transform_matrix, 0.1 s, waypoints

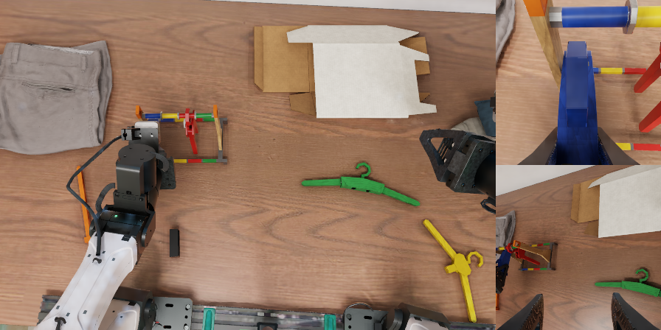R 266 -208 376, 64 42 -65, 11 -88 -46, 43. L 315 249 116, 76 10 -64, 10 -99 -4, 20. Camera 48 39 921, 29 2 -96, 6 -100 0
right matrix: 0.762 0.111 0.638 0.266 -0.223 -0.880 0.420 -0.208 0.608 -0.462 -0.645 0.376; gripper: 0.043
left matrix: 0.640 0.100 0.762 0.315 0.034 -0.994 0.102 0.249 0.768 -0.040 -0.640 0.116; gripper: 0.020

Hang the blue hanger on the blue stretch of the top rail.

right matrix: 0.763 0.111 0.637 0.266 -0.219 -0.883 0.416 -0.208 0.608 -0.457 -0.649 0.377; gripper: 0.044
left matrix: 0.601 0.083 0.795 0.331 0.036 -0.996 0.077 0.244 0.798 -0.018 -0.602 0.134; gripper: 0.000
